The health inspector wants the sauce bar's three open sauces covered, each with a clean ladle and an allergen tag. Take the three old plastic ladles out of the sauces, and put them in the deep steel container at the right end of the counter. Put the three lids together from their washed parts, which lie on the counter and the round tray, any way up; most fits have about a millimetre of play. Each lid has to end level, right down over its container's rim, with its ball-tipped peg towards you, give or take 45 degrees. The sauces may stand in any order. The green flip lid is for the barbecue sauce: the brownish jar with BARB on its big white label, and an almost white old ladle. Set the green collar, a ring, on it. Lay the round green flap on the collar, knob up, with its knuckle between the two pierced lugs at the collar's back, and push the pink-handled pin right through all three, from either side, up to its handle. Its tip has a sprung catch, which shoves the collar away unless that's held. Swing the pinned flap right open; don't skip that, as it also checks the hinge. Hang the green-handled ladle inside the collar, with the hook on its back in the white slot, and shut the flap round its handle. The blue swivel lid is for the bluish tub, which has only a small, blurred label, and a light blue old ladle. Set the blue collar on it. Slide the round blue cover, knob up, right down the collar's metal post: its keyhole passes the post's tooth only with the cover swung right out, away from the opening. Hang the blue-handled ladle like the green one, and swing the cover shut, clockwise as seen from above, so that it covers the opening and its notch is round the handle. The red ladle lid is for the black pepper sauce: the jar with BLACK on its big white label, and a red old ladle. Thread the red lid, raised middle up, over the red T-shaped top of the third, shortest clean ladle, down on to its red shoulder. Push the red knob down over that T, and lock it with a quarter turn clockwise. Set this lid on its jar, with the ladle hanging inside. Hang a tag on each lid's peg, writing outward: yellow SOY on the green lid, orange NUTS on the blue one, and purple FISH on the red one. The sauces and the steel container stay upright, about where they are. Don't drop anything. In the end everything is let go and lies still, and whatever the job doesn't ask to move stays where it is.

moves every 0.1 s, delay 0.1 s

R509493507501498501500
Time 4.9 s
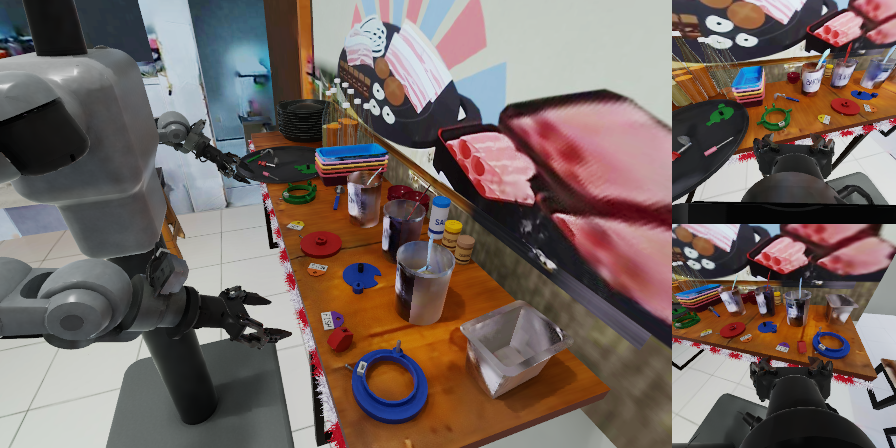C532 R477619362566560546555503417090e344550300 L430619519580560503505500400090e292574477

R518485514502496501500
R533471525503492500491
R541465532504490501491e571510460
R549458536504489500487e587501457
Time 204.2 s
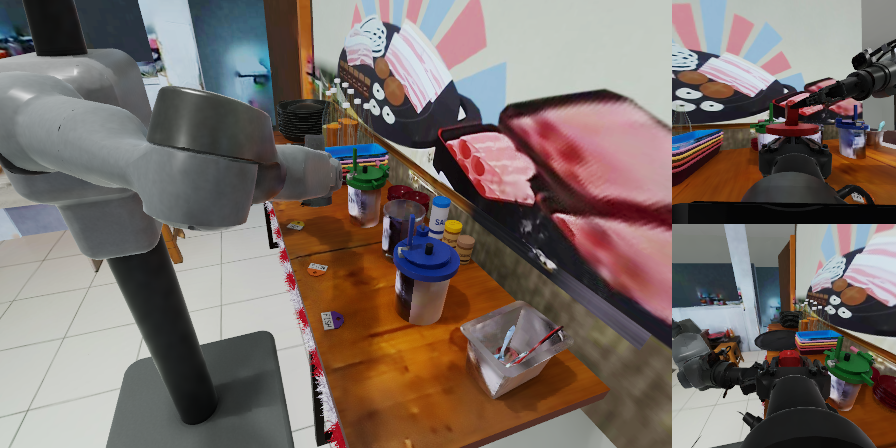C532 R482588473490532594600502510048e472527319 L483603471600491501501500400009e335591519

R499503498499517501490 L500499498
R499503498499517501490 L500500498
R498503498499516501490
R498503498499516501490
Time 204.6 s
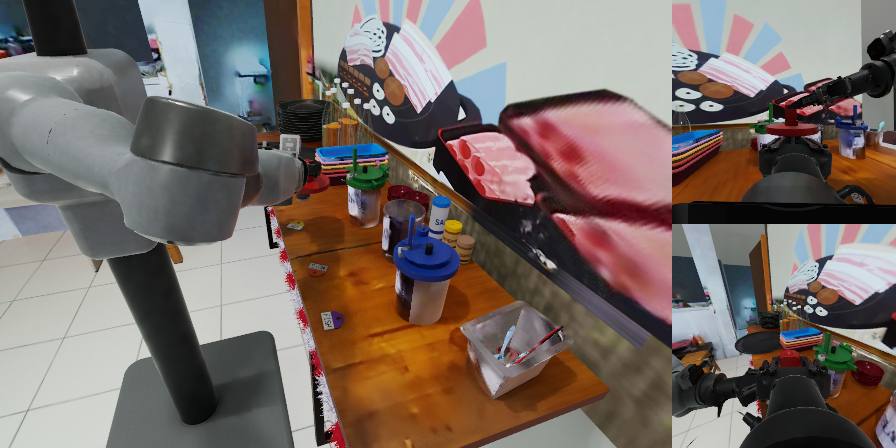C532 R482588473514532594599502485048e471529318 L483603471600491500500500400009e335591519

R498503499500516501490
R498504500500516501490
R498504500499516501490
R497504501499516501490
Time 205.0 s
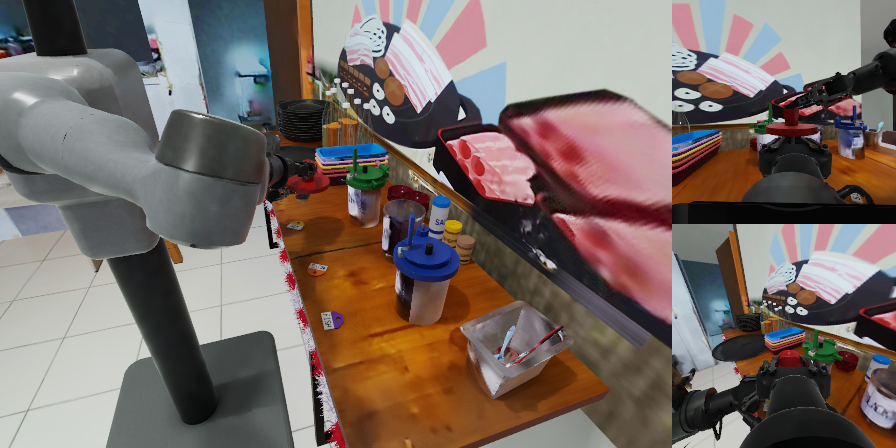C532 R483588472537532587592502461048e474533323 L483603471600491500500500400009e335591519

R497504501499516501490
R497504502499516501490
R497504503499516501490
R497504503499516501490
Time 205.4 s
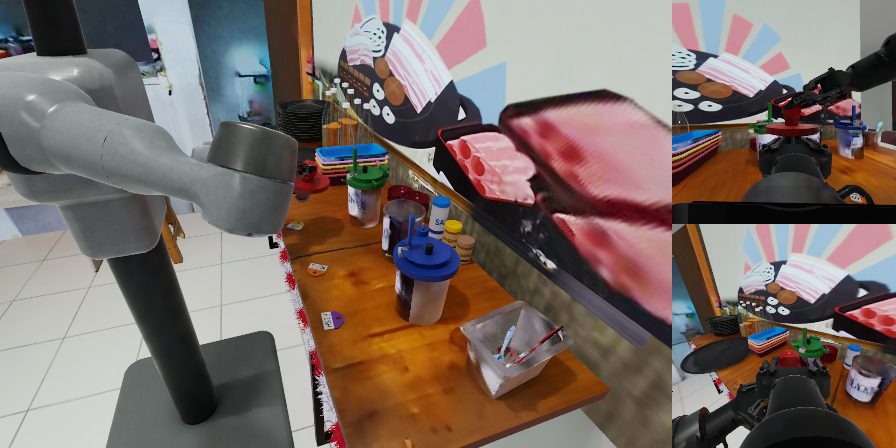C532 R483588472557533575579502439048e480539338 L483603471600491500500500400010e335591519

R497504503499515501490
R497504504500512501490e503525538
R497504504500509501490e500523529
R498504503500504501490
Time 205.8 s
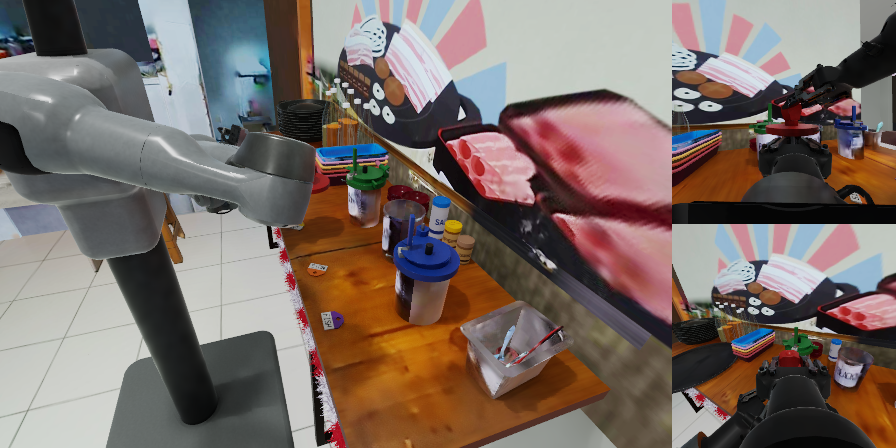C532 R483588472570533563566502425048e483546352 L483603471600491500500500400010e335591519

R498503502
R498500501
R498497501
R498495501
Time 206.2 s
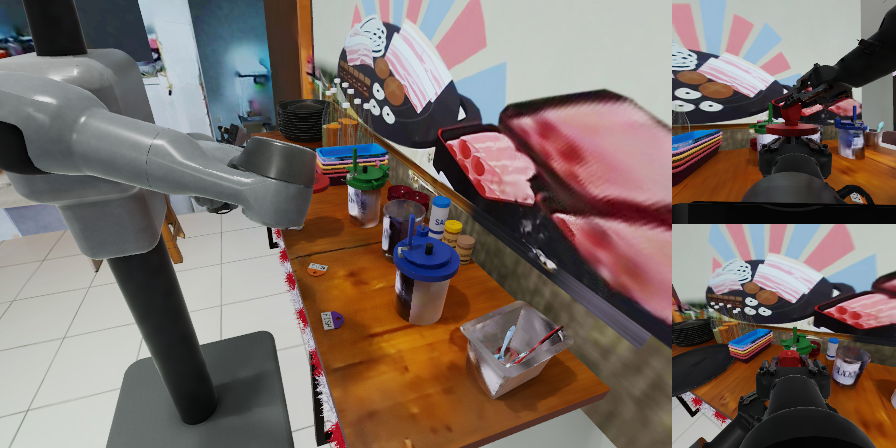C532 R483588472571534562566502425048e483549355 L483603471600490500500500400010e335591519

R498493501e499504498
R498494502e498505498
R498497501 L500504501
R498497502 L500504501
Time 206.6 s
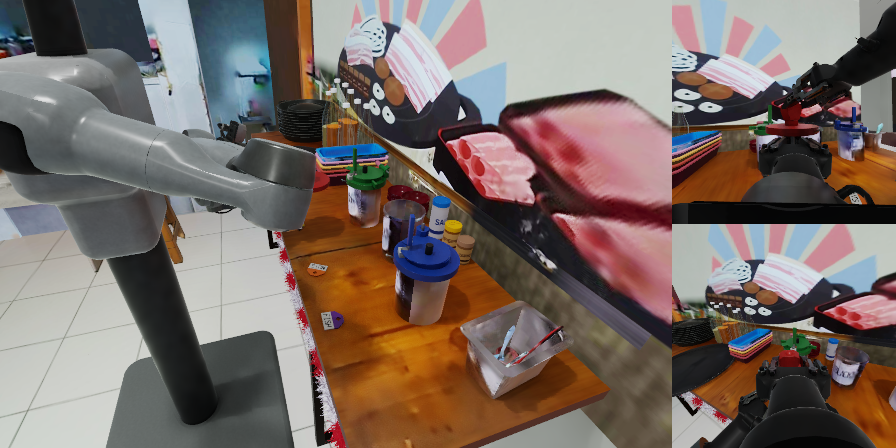C532 R483587472571534562566501425048e482549354 L483602470599490500500500400010e335591519

R498497502 L500504501
R498497502 L500504501
R498497502 L500504501
R498497502 L500504501
R498498502 L500504501
R498498502 L500504501500500501514
R498498502 L500504501500500501514
L499502501500500500511
R502501499 L499499500
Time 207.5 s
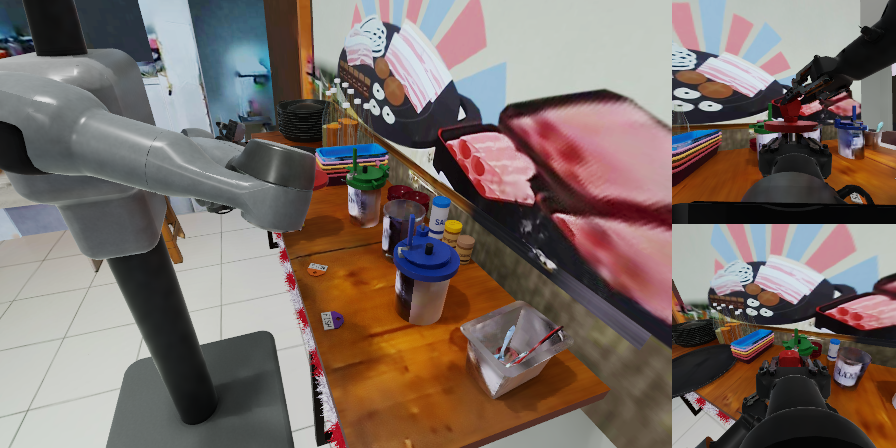C532 R482586473570534563567502425048e482549354 L484603471600491500500500400020e335591519

R502501499
R502501499
hold
L489501500
L479502500
L472503499
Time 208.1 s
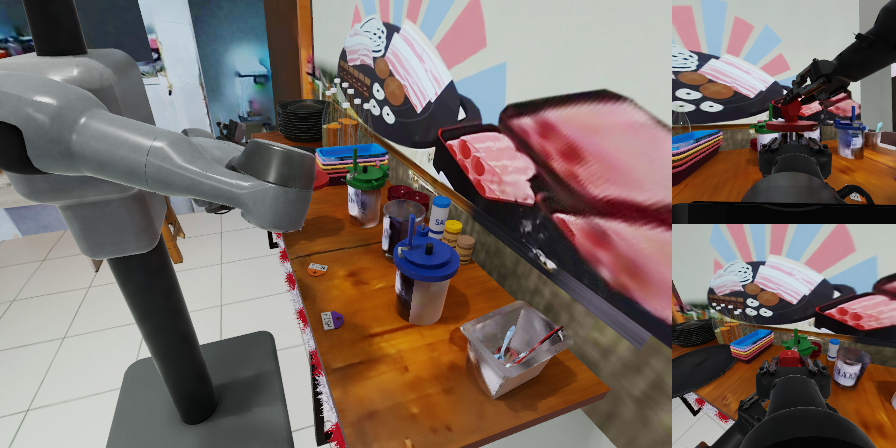C532 R483586473570534563566502425048e482549354 L481603471599490500500500400022e333589520

L469502499
L468502500
L469502500
L476501500e482486500
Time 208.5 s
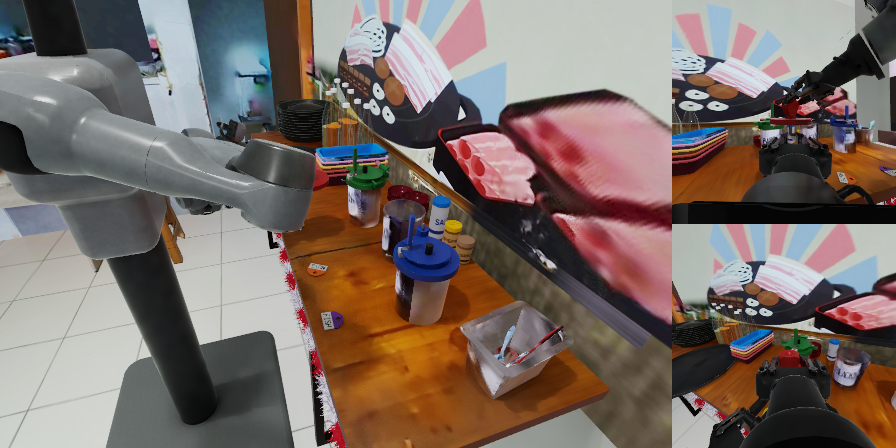C532 R483586473570534563566502425048e482549354 L468605471599490500500500400022e326582523

L483501500e486491497
L492499501
L498499501
L501497501
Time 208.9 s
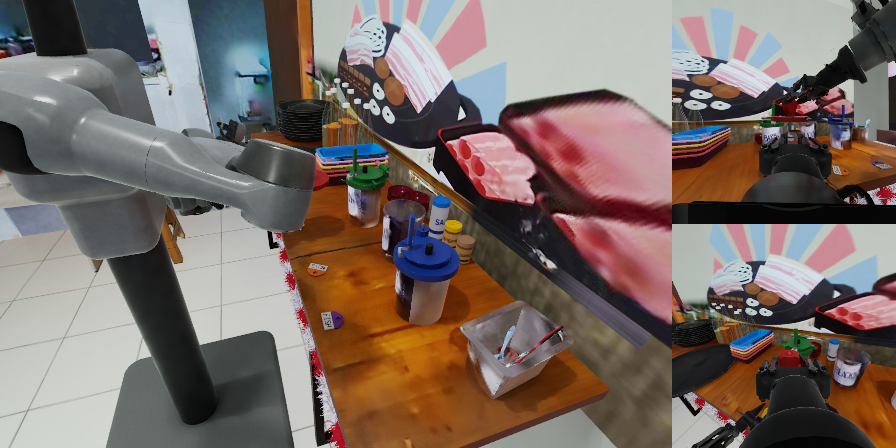C532 R483586473570534563566502425048e482549354 L462605470600490499499500400022e321578523

L501498501
L500498501
L500498501
L501498501
L501498501
L501498501
L501498501
L501498501
L501498501
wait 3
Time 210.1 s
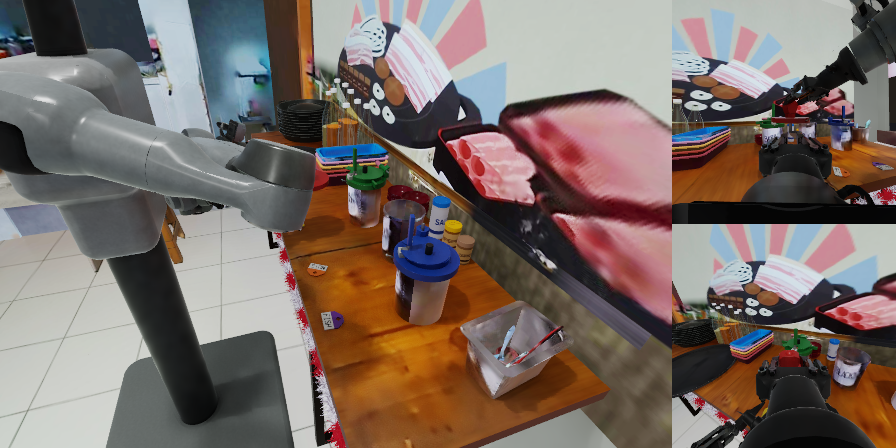C532 R483586473570534563566502425048e482549353 L462605471599490500500500400022e322578523

hold
R513498491500502500490
R526496483500505500490
R541492473500508499490 L508491500504504501500
R549490469500509499490 L517481501507507503500
R556489464500511499490 L529463502512512503500
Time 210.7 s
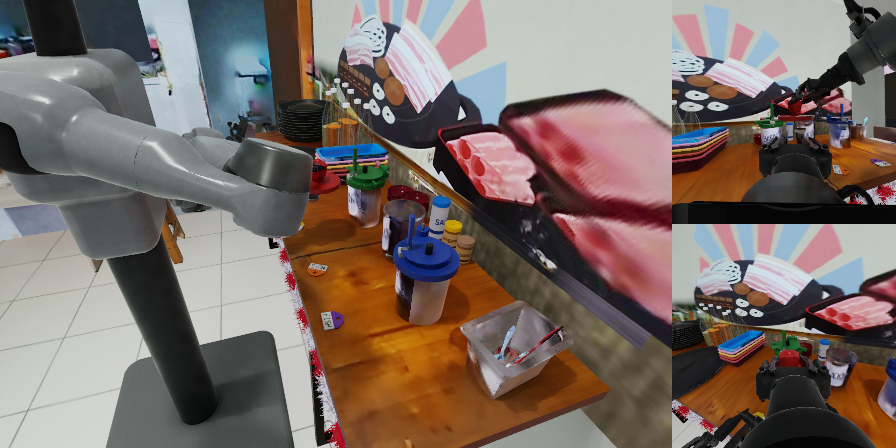C532 R496585464575535556560501420048e481545344 L466603471600494494495505400022e325574528

R558487462500511499490 L537453501515517503500
R558487461500511499490 L542445503518519502500
R559487461501512499490 L542446503519518503500e530474526
R559488461501511499490 L543450503519518503500e532491516
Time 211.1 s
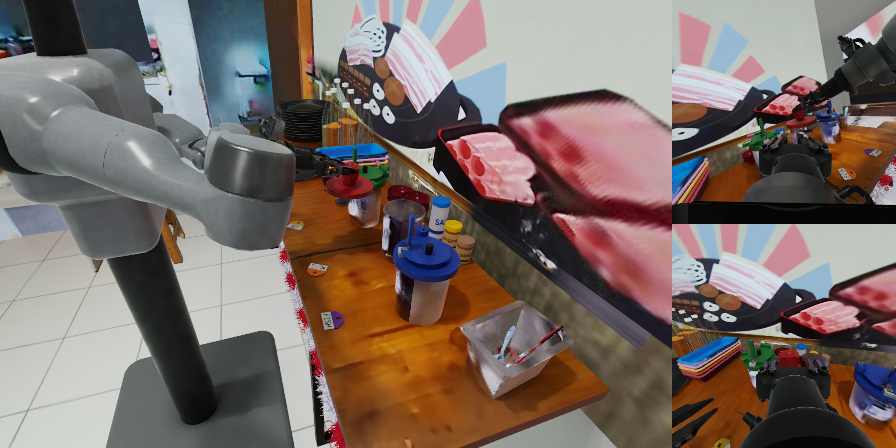C532 R519581449583535544547501412048e477540331 L481586471594507468467526409022e338564541

R558488462500511499490 L544453505518518502500
R558487460500512499490 L546464509518518503500
R557486462501511498490 L547471510518518504500
R550488467501509498490 L548483511518517504500
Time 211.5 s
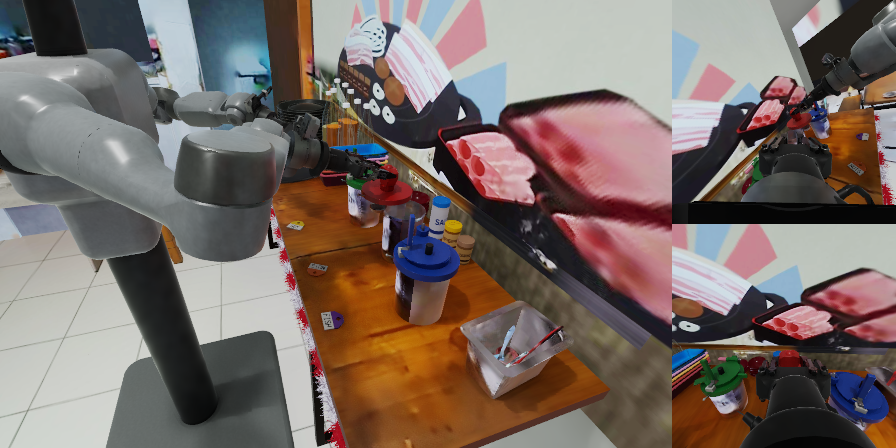C532 R538578436588534533535500406048e474537323 L495573471582522448444543429022e354565545

R543491471500508499490 L549489511518516504500
R531493480500506500490 L548501510518517505500
R524493485500505499490 L548507509518517505500
R512495493 L548517510518517506500e577486482
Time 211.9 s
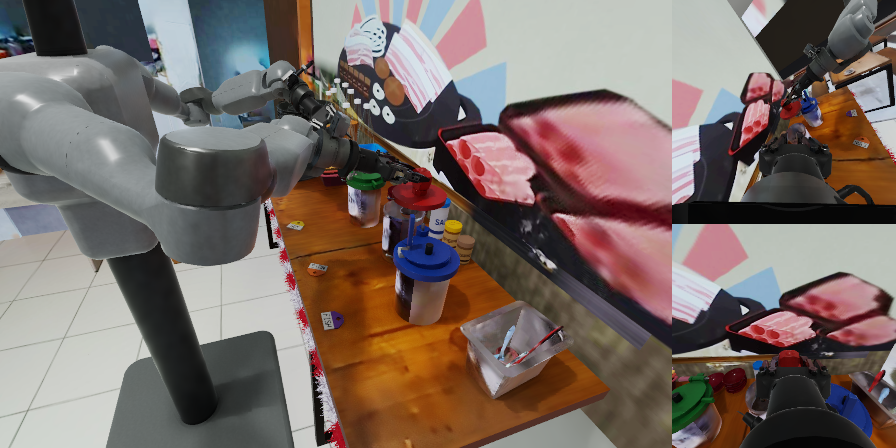C532 R555575425591533523525500403048e473535320 L515571473562545436424554465022e389564542

R504497498 L548519509518517506500e575480476
R501497502 L544521510516515506500
R501497502 L540519510515513506500
R500497502 L530516509511510505500
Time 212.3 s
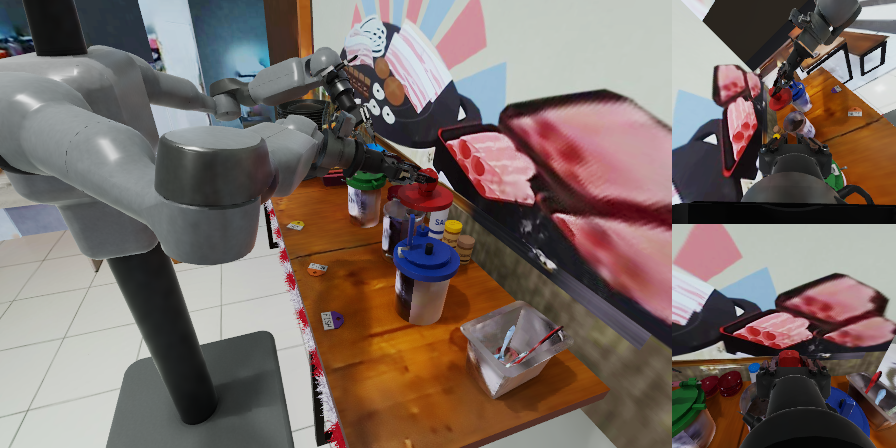C532 R556575425592533522524500403048e473535320 L530577475543563436416554496022e413557535

R500497502 L522511506508506503500
R500497502 L511508507504502502500e513484494
R500497502 L503504503e504490500
R500497502 L500504504
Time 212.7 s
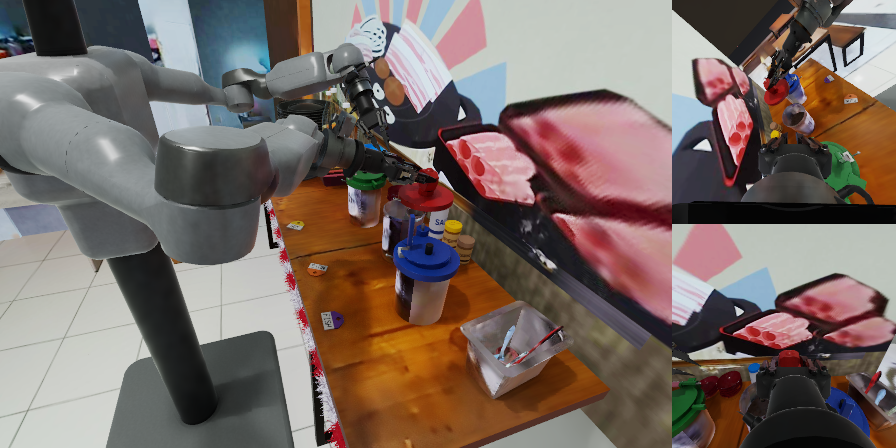C532 R556575424592533522524499403048e473535320 L537580476536570438414551508022e425550528

R500497502 L500503502
R500498502 L500502501
L500502501
L500502500
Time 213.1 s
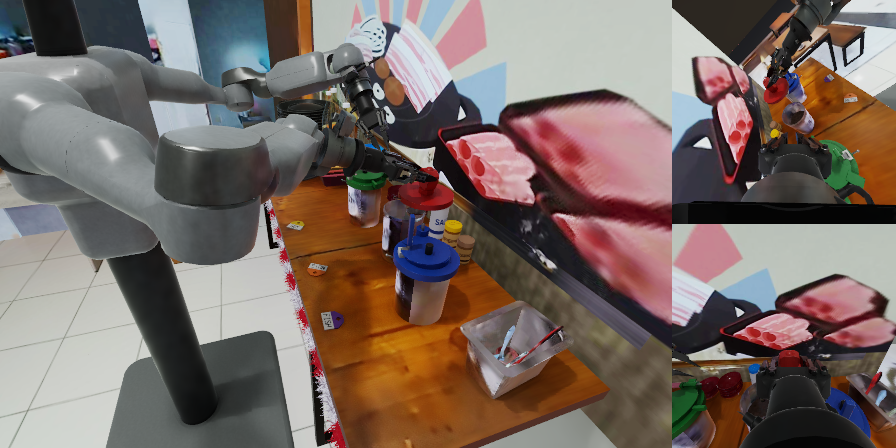C532 R556574425592533523524500403048e473535320 L538580477536570438414551507022e425549529

L499503500
L499502500
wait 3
R496501511
R493502523501499500490
R488503537
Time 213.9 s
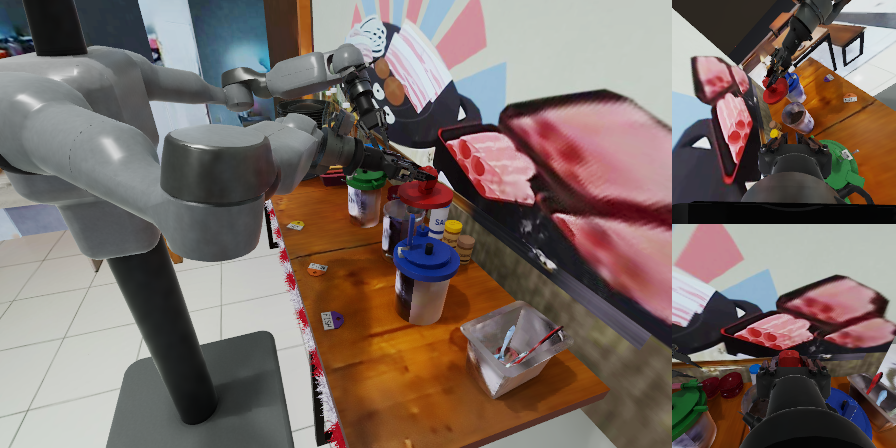C532 R555574429592532523524500403048e475536324 L537581477536570438414550508022e425549529

R487505541
R487506539
R489508532
R494517518
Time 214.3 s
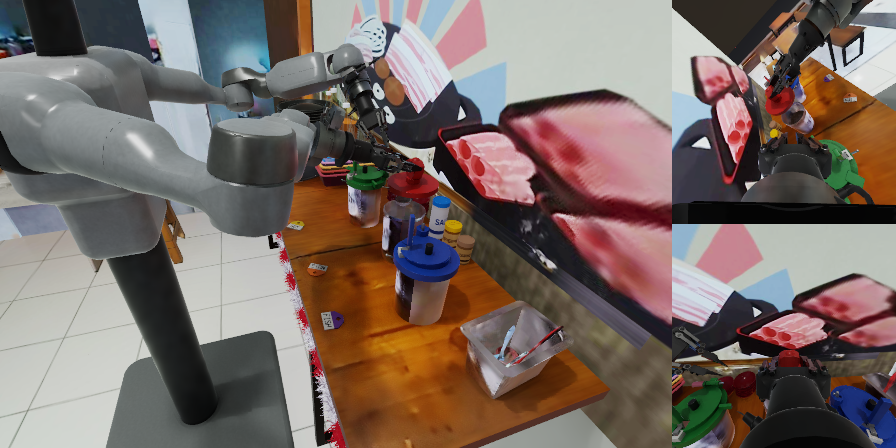C532 R550575443592532524525501403048e480538335 L537581477536570438414550508022e425549529

R497524509
R498532501
R498533500e500507502
R498530499e500505502
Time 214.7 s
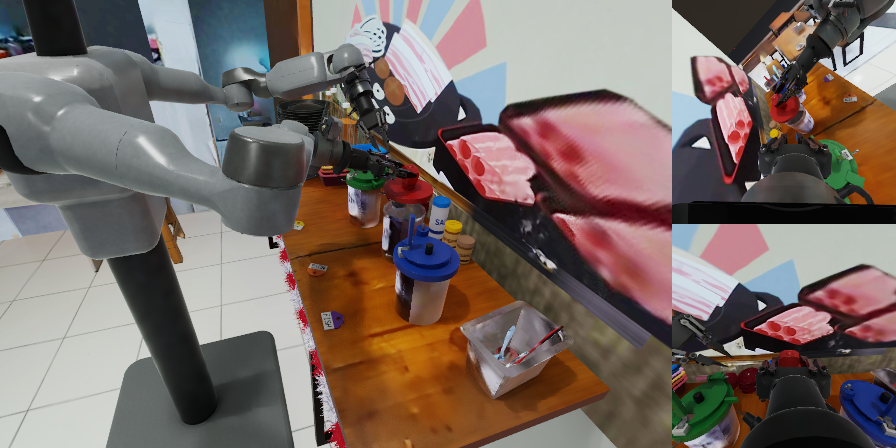C532 R550584445592532524525501403048e481541339 L537581477536570438414550508022e425549529

R499524499
R499514499
R499508498
R499504499
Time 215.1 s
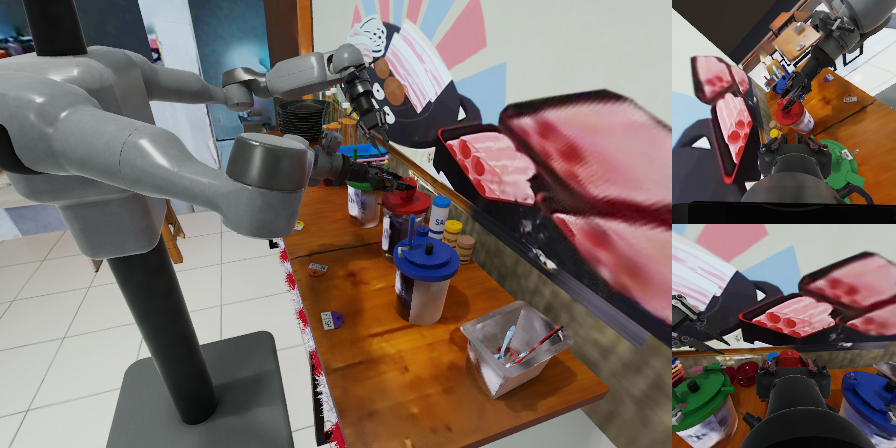C532 R550589445592532524525501403048e481542340 L537581477536570438414550508022e425549529

R500504499
R500504499
R499504499
R499503499
R499503499
R499503499
R499503499
R499503499
R499503499
R499503499
R499502499
hold
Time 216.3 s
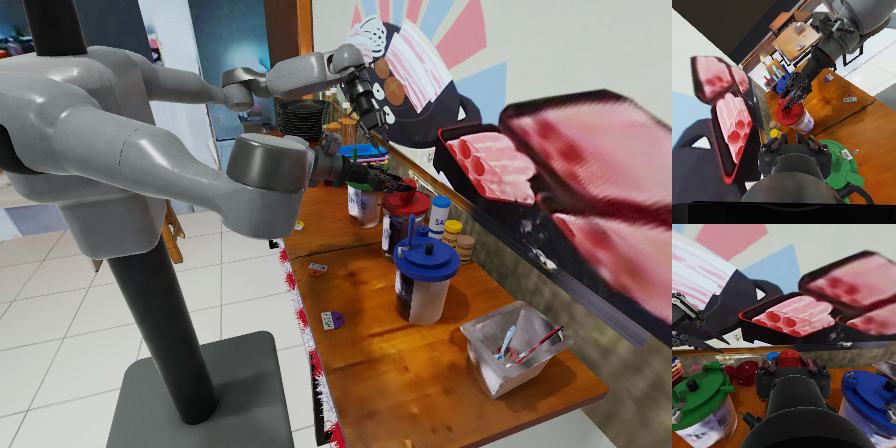C532 R550590445592532524525501403048e481543340 L537581477536570438414550508022e425549529

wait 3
R501502499
R501505500500499500490
R501506500
R501506498
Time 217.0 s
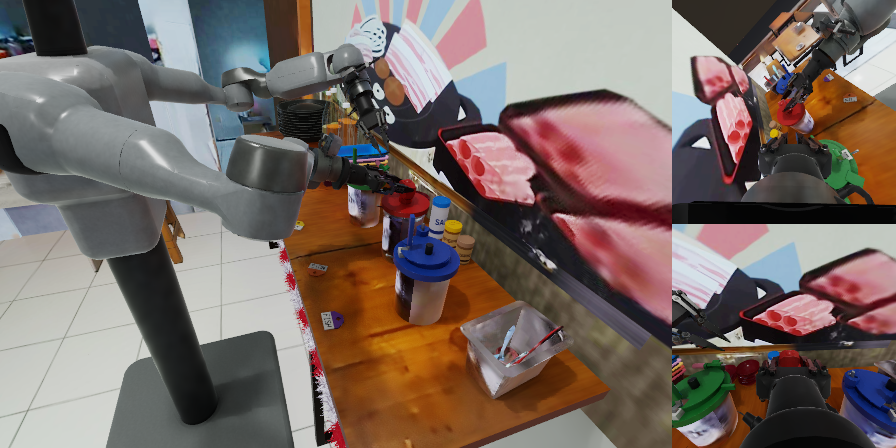C532 R549592445591533525526501403048e481543340 L537581477536570438414550508022e425549529

R501506499
R501506499
R501506500
R501506500
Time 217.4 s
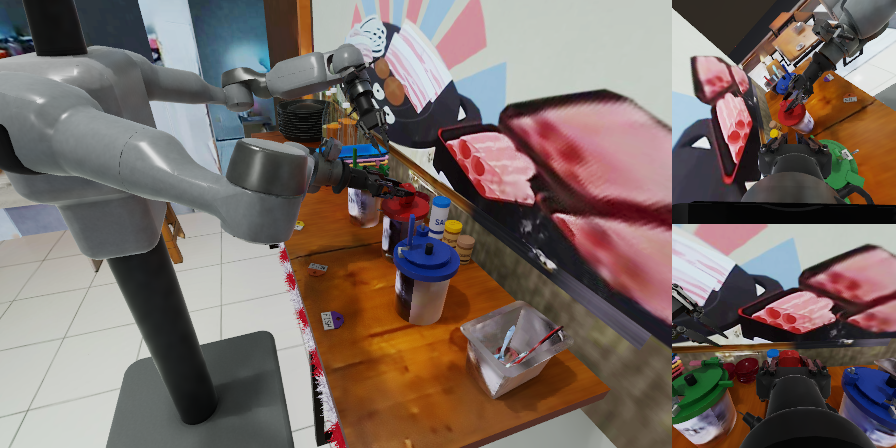C532 R549594444591533525526501403048e480544340 L537581477536570438414550508022e425549529

R501504501
R501503501
R500503502
R500504501
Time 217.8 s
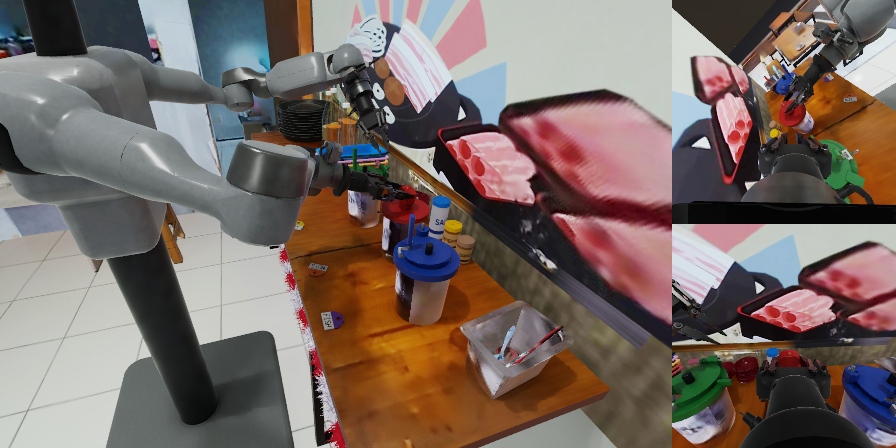C532 R550595444591533525526501403048e480545340 L537581477536570438414550508022e425549529

R500505501
R501504501
R500503501
R499503500
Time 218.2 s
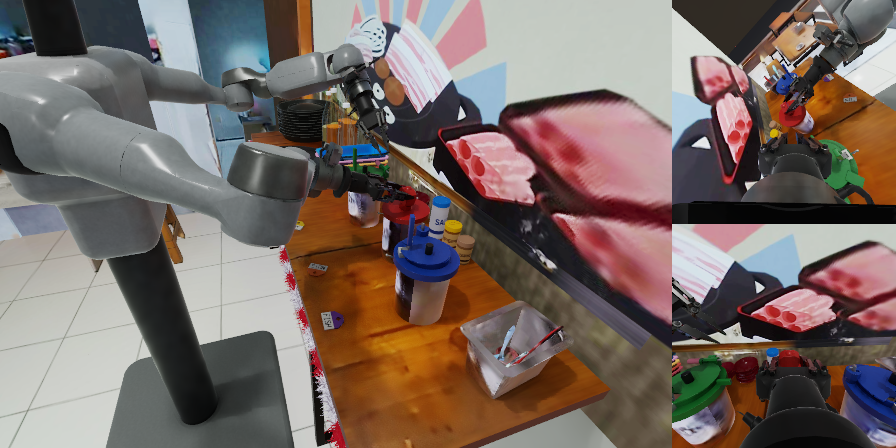C532 R550596444591532525526501403048e480545340 L537581477536570438414550508022e425549529

R499503500
R499503500
R499503500
R499503500
R500500500
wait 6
R500500500500500500514
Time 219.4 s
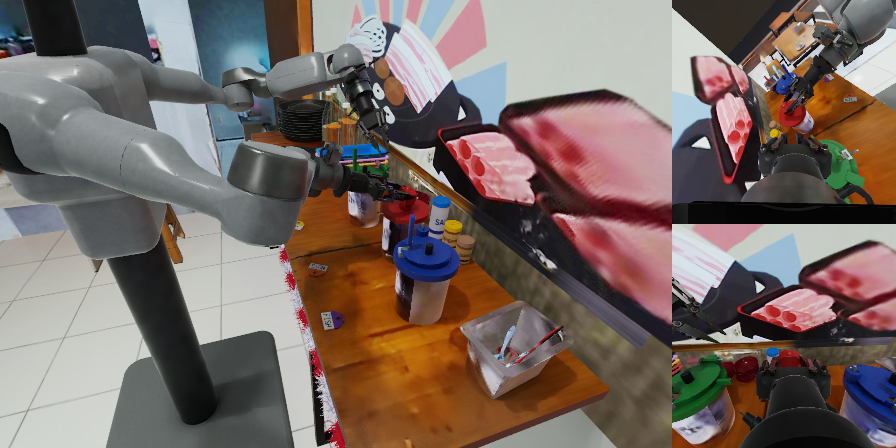C532 R550596445591532525526501403048e480545340 L537581477536570438414550508022e425549529

R500500500500500500514
R500500500500500500512
hold
hold
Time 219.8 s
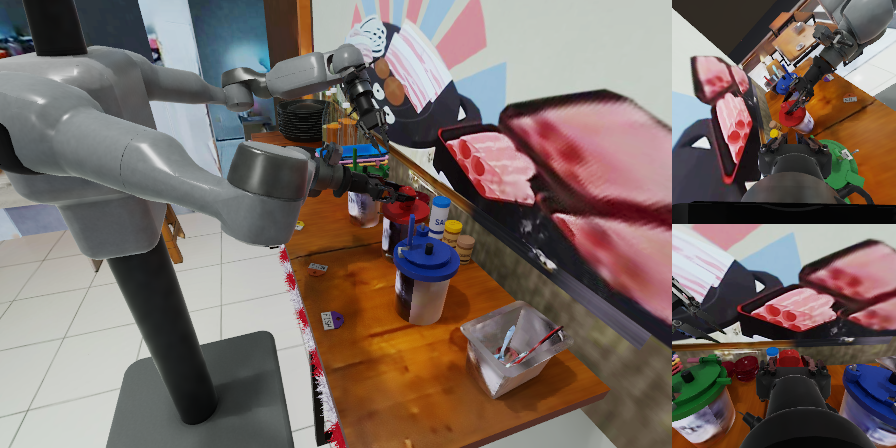C532 R550596445591533525526501403060e480545340 L537581477536570438414550508022e425549529

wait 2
R490495497
R479492494
R469491491500498500500
R465491487499496500500
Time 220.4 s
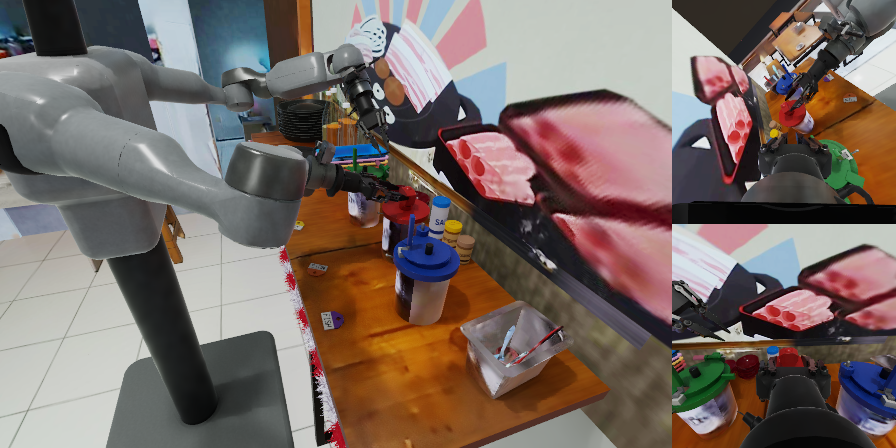C532 R542594443591533526527500404060e478544335 L537581477536570438414550508022e425549529

R465501475495490503500
R468511466492484505500
R471517452490481506500
R470519447489479507500
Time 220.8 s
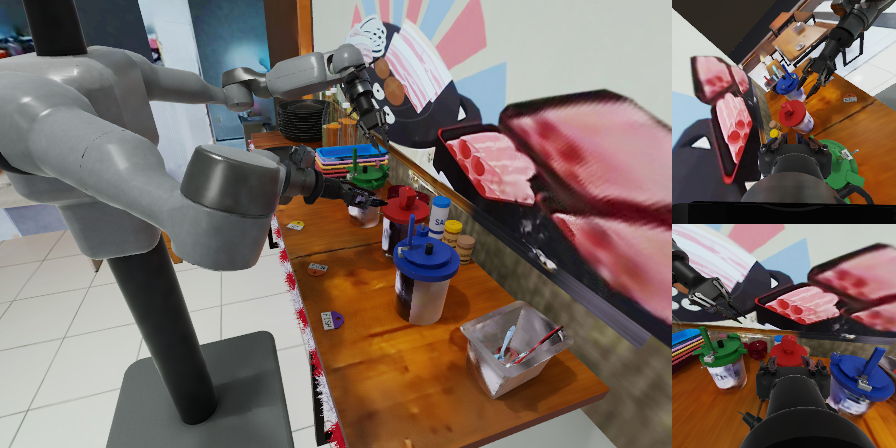C532 R529597436582540540546495411060e471539320 L537581477536570438414550508022e425549529

R474519443489481507500
R477518443490481506500
R480518445490481506500
R484519444489481506500
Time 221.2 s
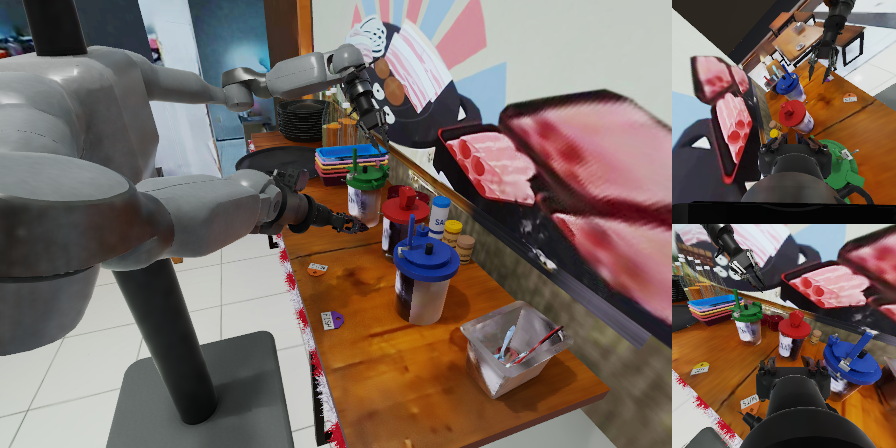C532 R514606418559556558575488435060e447532293 L537581477536570438414550508022e425549529

R490518447489481506500
R494518449489481506500
R497517454489480505500
R500518456489480505500
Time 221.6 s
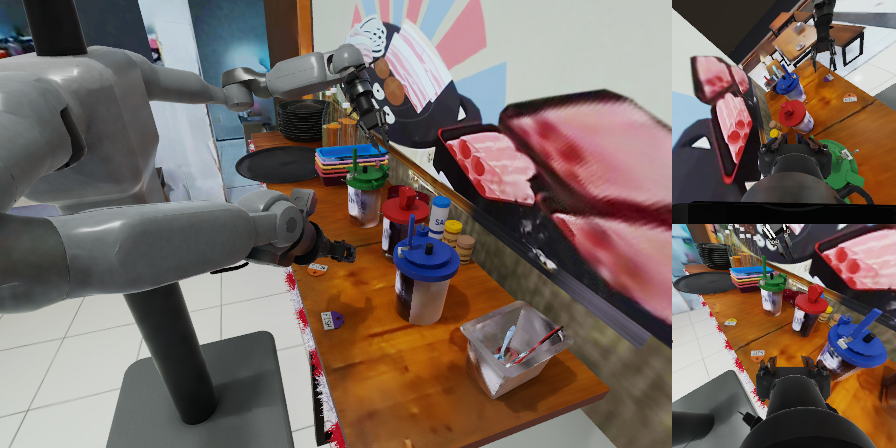C532 R505616400531571563593489466060e429530284 L537581477536570438414550508022e425549529

R502518458489480506500
R503518461489479506500
R505517466490480505500
R504516470491481504500
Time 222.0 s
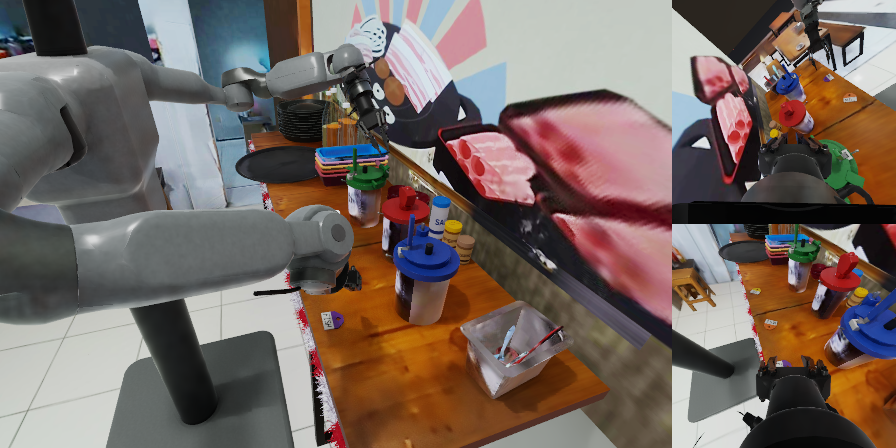C532 R502624383504582557600496498060e432530285 L537581477536570438414550508022e425549529

R503512478493486503500
R503509485495491503500
R503504493498495501500
R504501498
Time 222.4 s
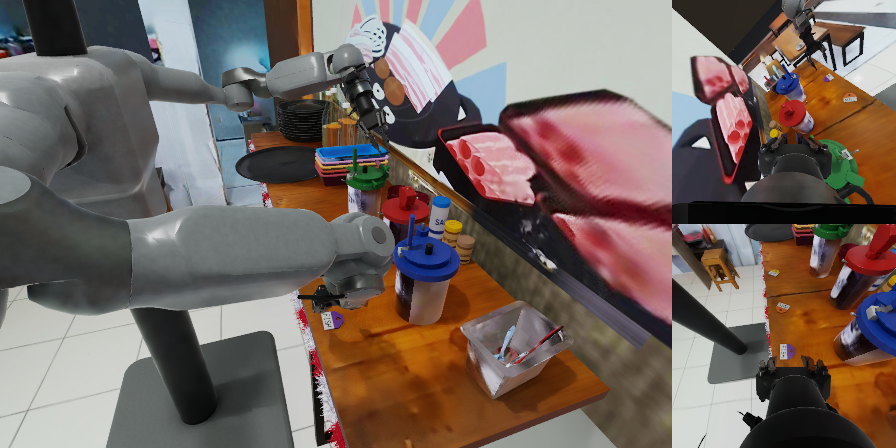C532 R503629375490587549598501517060e439529288 L537581477536570438414550508022e425549529

hold
hold
R498508505
R496516510
R490524515499498501500
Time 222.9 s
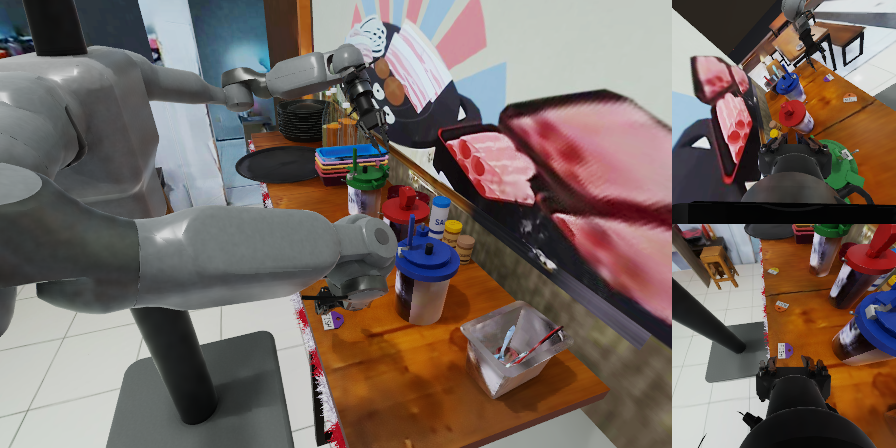C532 R503632376491587549599500517060e441530289 L537581477536570438414550508022e425549529

R489527517
R490524516
R492521513
R495516510
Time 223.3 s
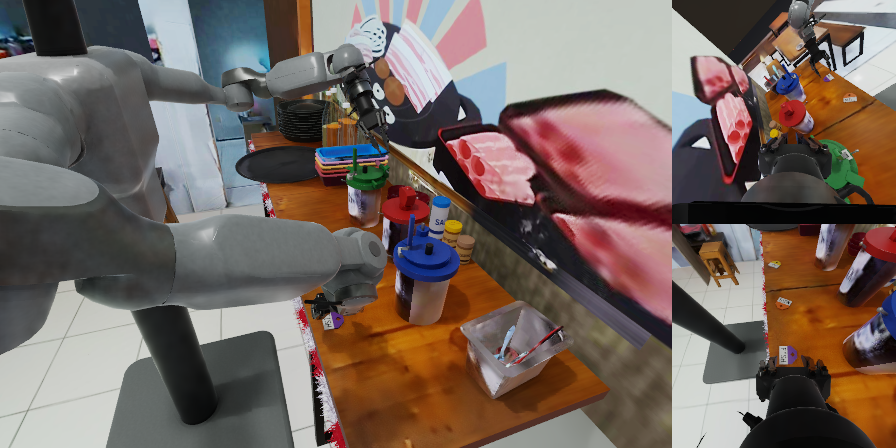C532 R500641382490587548598501519060e446531292 L537581477536570438414550508022e425549529

R496514507
R498508504
R498503502
hold
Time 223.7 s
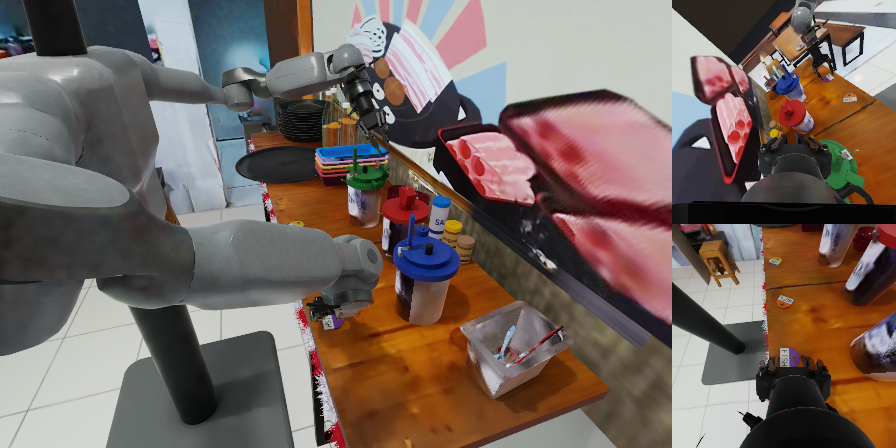C532 R500644384490587548598501519060e448531294 L537581477536570438414550508022e425549529

hold
hold
hold
R500501500
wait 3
R500502500
R500502500
R499502500
hold
